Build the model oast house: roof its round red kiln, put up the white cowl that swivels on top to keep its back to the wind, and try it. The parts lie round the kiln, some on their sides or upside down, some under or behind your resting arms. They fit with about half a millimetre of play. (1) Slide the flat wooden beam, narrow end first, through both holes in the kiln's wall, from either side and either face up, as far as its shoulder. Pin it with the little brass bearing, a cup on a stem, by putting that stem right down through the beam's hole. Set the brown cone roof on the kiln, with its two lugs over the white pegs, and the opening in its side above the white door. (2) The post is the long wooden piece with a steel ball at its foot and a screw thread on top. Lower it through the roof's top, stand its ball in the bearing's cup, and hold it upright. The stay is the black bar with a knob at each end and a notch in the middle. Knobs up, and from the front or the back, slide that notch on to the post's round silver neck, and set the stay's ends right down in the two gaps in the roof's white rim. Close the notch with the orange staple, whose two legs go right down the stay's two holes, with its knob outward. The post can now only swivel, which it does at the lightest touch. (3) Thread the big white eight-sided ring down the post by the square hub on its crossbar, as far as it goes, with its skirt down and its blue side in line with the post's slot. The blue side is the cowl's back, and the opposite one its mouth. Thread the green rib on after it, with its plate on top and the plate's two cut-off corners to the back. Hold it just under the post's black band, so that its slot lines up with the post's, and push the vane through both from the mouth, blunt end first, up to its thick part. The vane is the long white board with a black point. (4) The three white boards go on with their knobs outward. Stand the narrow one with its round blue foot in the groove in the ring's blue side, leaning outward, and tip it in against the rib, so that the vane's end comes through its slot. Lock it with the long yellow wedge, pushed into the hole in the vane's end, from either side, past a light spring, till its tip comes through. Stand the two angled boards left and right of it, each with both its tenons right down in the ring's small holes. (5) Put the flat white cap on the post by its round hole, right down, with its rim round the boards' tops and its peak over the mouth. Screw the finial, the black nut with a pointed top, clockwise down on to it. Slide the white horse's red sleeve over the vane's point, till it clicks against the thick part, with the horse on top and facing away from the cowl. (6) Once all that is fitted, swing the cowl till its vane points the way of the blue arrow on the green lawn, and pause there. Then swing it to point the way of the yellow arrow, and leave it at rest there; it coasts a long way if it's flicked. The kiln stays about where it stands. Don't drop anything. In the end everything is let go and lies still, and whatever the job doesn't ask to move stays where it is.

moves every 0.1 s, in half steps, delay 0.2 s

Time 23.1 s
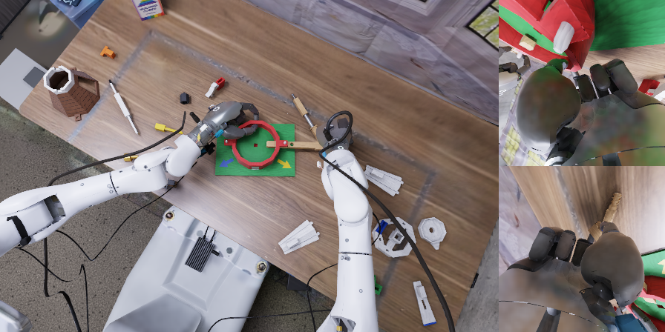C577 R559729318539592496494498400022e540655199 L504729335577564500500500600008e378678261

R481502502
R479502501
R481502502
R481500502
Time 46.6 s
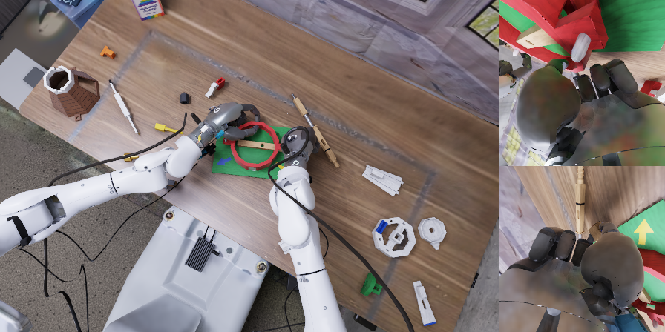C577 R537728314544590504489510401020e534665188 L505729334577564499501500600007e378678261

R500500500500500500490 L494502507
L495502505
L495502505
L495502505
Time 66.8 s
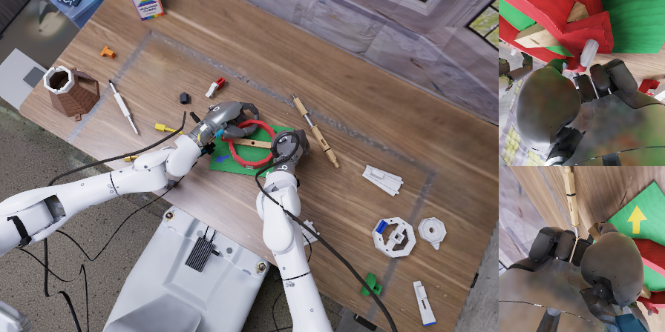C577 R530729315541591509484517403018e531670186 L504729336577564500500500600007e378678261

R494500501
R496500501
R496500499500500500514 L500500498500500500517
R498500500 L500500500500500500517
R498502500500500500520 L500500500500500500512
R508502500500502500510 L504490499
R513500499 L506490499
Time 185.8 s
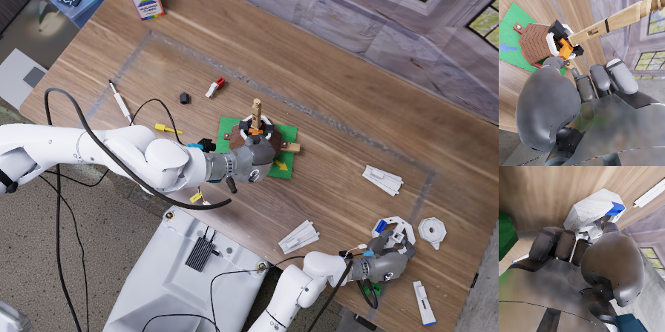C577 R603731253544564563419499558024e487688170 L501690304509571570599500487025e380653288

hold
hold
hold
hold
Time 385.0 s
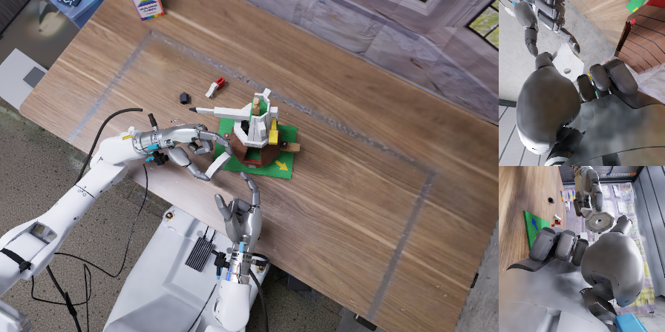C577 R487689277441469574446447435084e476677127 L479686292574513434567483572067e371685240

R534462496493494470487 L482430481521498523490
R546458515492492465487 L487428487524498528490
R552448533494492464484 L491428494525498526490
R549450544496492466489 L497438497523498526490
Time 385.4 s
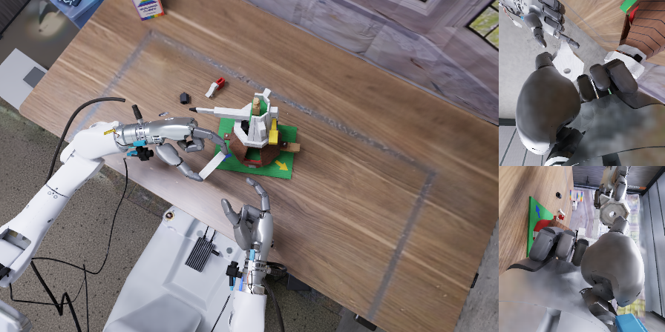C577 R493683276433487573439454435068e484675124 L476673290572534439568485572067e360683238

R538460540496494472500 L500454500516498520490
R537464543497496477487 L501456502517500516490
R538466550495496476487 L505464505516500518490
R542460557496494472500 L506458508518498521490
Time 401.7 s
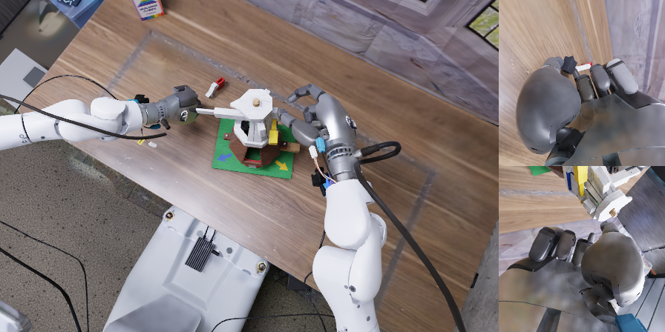C577 R516652316435565539442490419022e546653178 L450723350491563578600502510025e346641282

R473484492490484481500 L530472433522506503490
R471488491488484481500 L530470433522506503490
R471488491490484483500 L532474432520508503490
R473490492490484483507 L532472433520508503490
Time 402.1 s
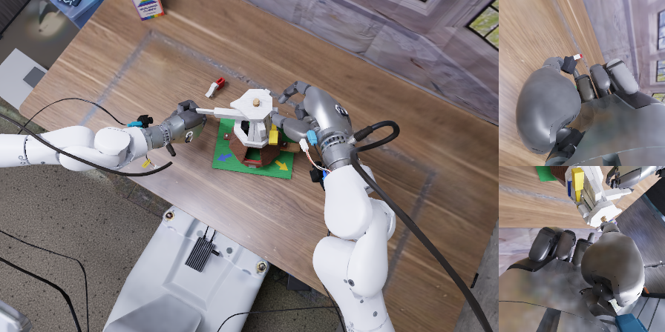C577 R510649313441577524451490413022e550643185 L456714337493546589600504506025e345644280

R473494492488482481507 L530472431521506505490
R475494494488484483500 L532474432520506503490
R475494494488484483500 L532474432520508503490
R471498493488482483500 L530472433521508505490
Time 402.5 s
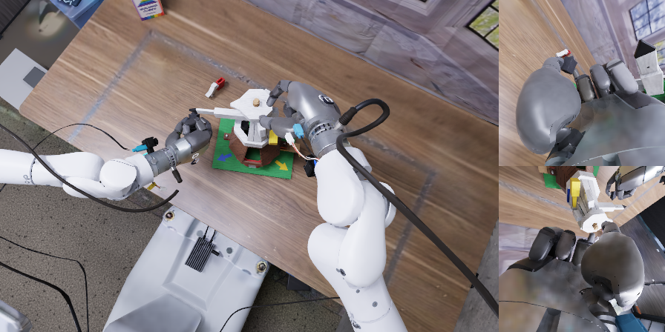C577 R506649311449585510460487409025e552636191 L462707326495530595600506503025e348649279

R471498493490484483500 L530474433519508505490
R471502493490484483505 L532472433520508503490e524542483
R469504493488482483505 L530472433522508503490e529546482
R471504493488484483500 L530474433518506504490
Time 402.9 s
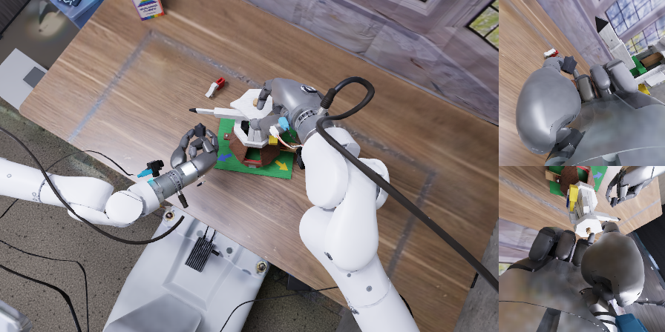C577 R501649309458591499468484407027e552630197 L467701316499515599600509500025e352655277

R471506493490484483500 L529474435519506505490
R469508493490482483500 L534468434522508503490
R471512493488482483500e494454534 L529474435519508505490
R471512493488484483506e494448534 L529474435519508505490
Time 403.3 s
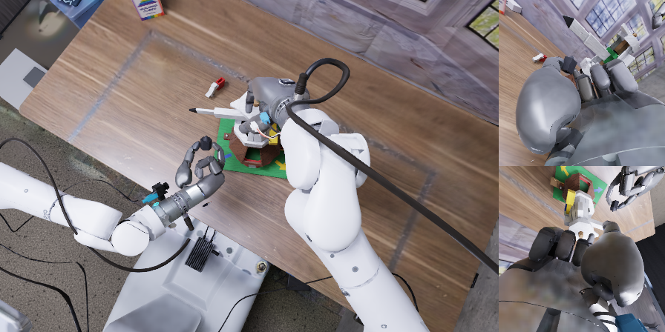C577 R496651308470595487477480405029e551623204 L472694305502498600599512498025e358662275

R473514492488484481506 L531470435522506503490e538544468
R473516492488484481500 L531472435522506503490e535546463
R467522490487480478500 L516492457508504502490
R462528487483476476500e475442548 L506504483
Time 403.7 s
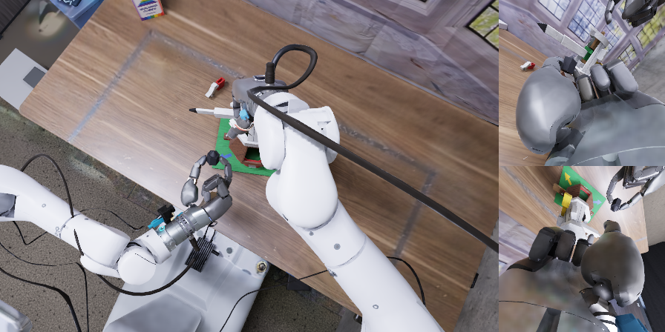C577 R491653306484596476485473405034e549615212 L478686293506481598599515496025e365668271

R456534486481474475506e467434552
R464536488482476471506 Le492512480
R464542488482478473500 Le491514477
R464542488483478478500 L499504498
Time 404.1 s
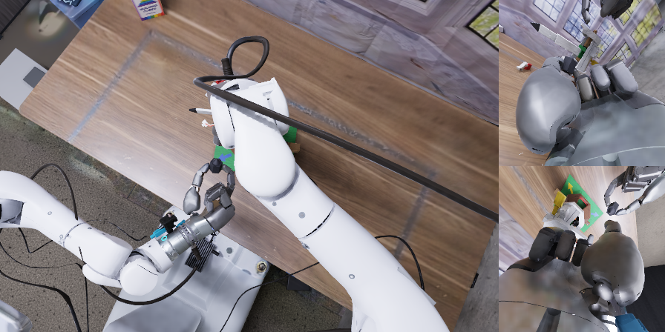C577 R483660303506593463495464407039e543607221 L478686292508480598599515495025e366671269

R473532492490484483500e464454533
R481526495493490488500e473450520
R494522499495492487500
R493524496494492490500
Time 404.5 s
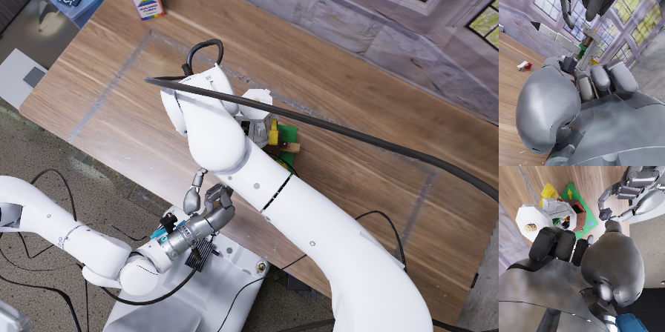C577 R477667301521588457501456410039e536601229 L478687291507481598599515496025e365672267

R491520496496494493500e478472513
R490516498495496495500e479462510 Le494506488
R496512499497494493500 Le494506488
R496512499497494493500
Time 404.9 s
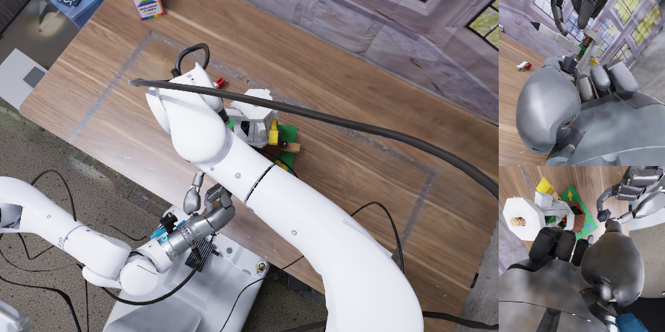C577 R475671300527585455502452412039e532597231 L478687291507481598599515495025e365672266

R492514498497496493500e479476510
R492512498497496495500e477470509
R500506500
hold
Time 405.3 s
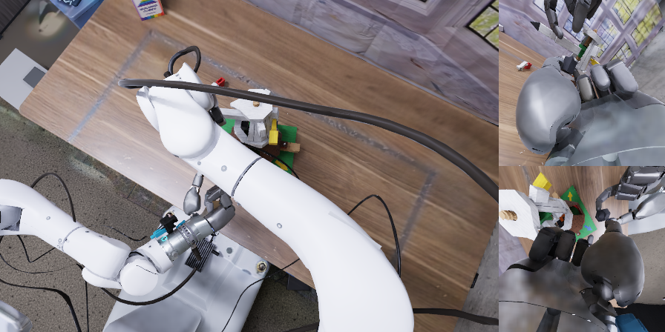C577 R474673299532583454504450413039e529593233 L478687291507481598599515496025e365673265

hold
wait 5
R507518487502496500500
R511534478501492502500
R512532476
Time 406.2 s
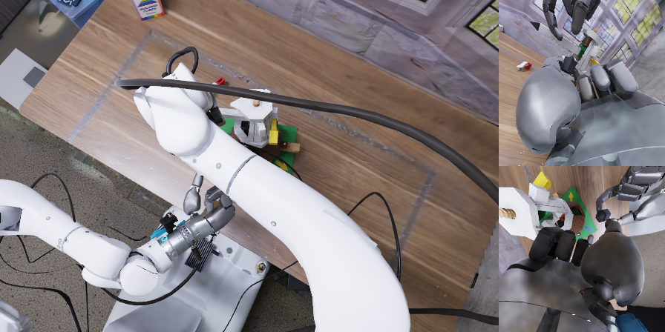C577 R474674300533583456505452413039e528591233 L478687291507481598599515496025e365673265

R511530480e513496489
R510526484502498500500e510492490
R514522483
R511518486
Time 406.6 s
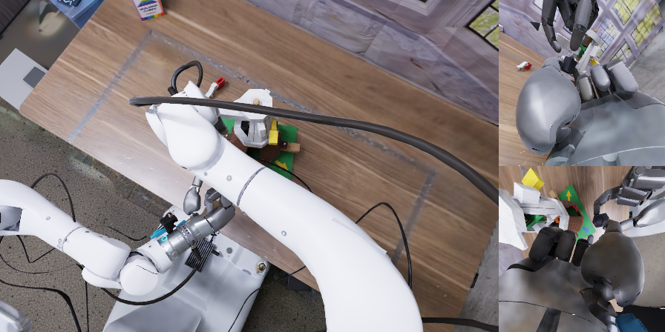C577 R476680296533584456508452413039e531592231 L478687291507481598599515496025e365673265

R509516490
R506516491
R506516491
R504512493
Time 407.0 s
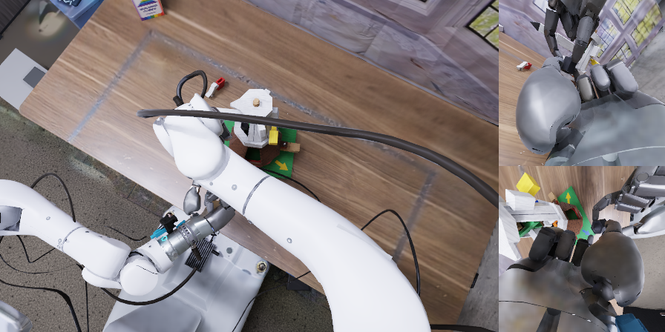C577 R478683294534584457508452413039e533592229 L478687291507481598599515496025e365673265

R504512493
R504512493
R504510493
R503506495500500500460
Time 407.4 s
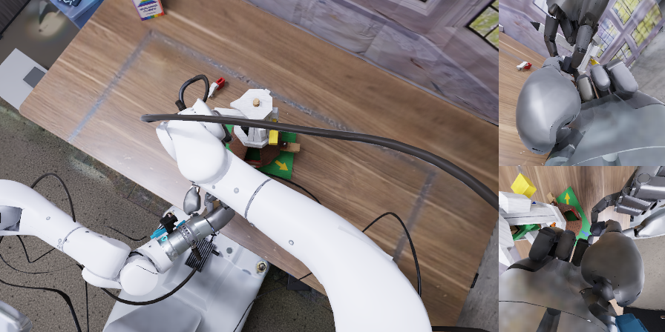C577 R478685293534584457508452413039e534593229 L478687291507481598599515496025e365673265

R502504499500500500460
R502502500500500500479
R502502499500500500479
R502502499500500500479
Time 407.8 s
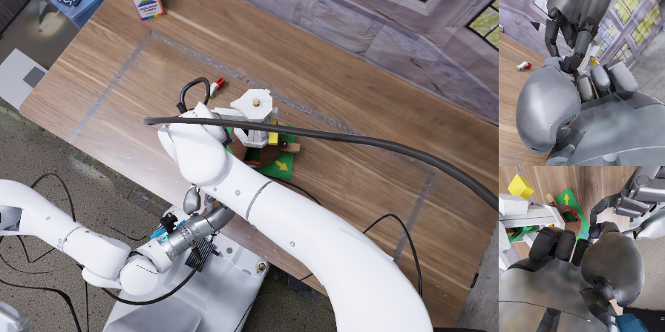C577 R478686292534584457508452413024e534593228 L478687291507481598599515495025e365673265

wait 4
L500498500502500500523
L500498500502500500523
L500498502500500500518
hold
hold
hold
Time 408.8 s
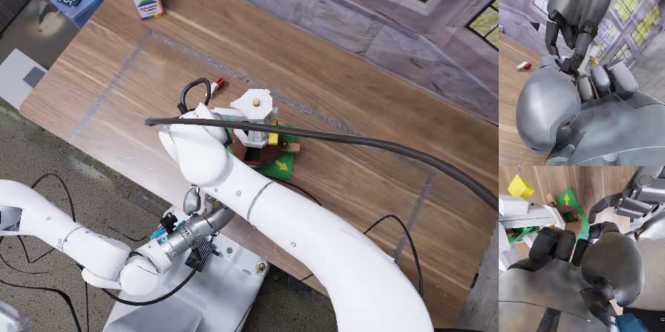C577 R479686292534584457508452413024e534593228 L478687291507481598599515496042e365673265

hold
L499506479
L497508458
L489516440491502504500
L482518436482506506500
R508472510504492501490 L478506462478506505500
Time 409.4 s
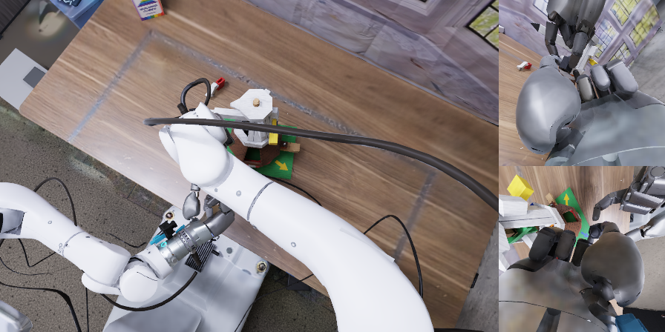C577 R479686292534584457508452413024e535593228 L477688286508482598599516495042e365674263

R514444520510484500490 L474500490476506507500
R520426529516480500490 L473492508478506505500e460488495
R512446519510486500490 L481488510487502503500e470494489
R512450517510486500490 L479492510485500503500
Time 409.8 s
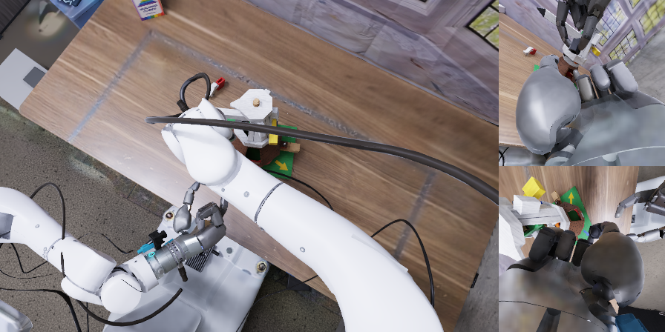C577 R481678295537586464516456411024e536590225 L473689280514499599597520486042e361674262

R517440522512482501490 L480496508481504504500
R522426530516478502490 L476490513478504505500
R513448524512486501490 L483490512487502503500
R515450522512488501490 L484484517489500502500
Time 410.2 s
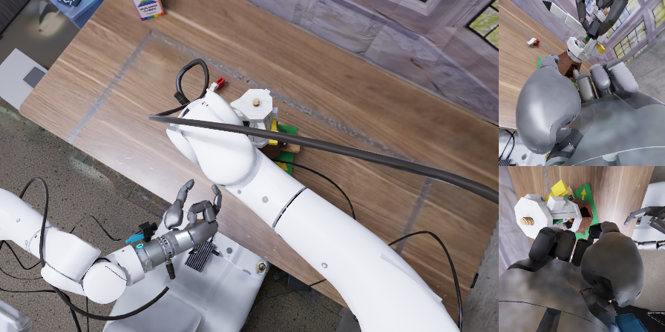C577 R484667298540588476528463411024e539586221 L469690280517515597595522480042e355671262

R517442524512480501490 L481496510479502503500
R524428530516478502490 L480488516479502503500
R525428533518478502490 L479484522477500503500
R527430533518476502490 L479484522475502502500
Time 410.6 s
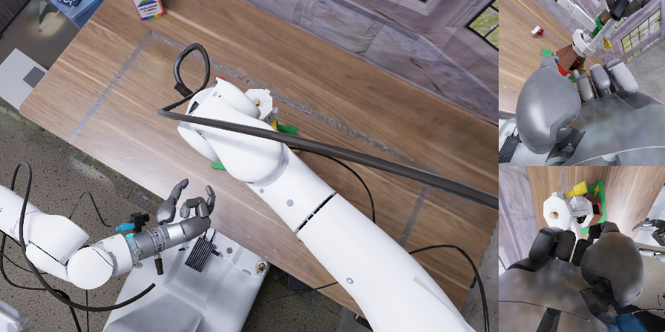C577 R487657302542590488539470413024e542583216 L466690281519529594594522474042e351666266

R522440530516480502490 L482482527482500500500
R525444533518478500490 L477486528479498501500e467452517
R529442535520470501490 L473492520469500503500e463444516
R523460526512482501490 L482488525481498502500
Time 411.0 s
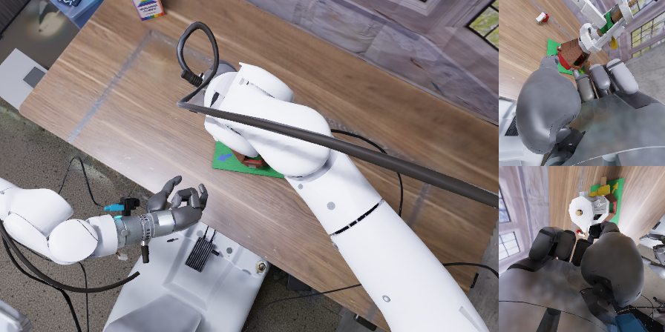C577 R491646308541591506554481418024e544582212 L462689282520548585593518468042e346657270

R523474526514484503490 L481488530483496502500
R525482533518472502490e511524498 L476496515469500503500
R535504537520468503490 L471492528467498503500
R532530538520468503490 L470490534467494501500
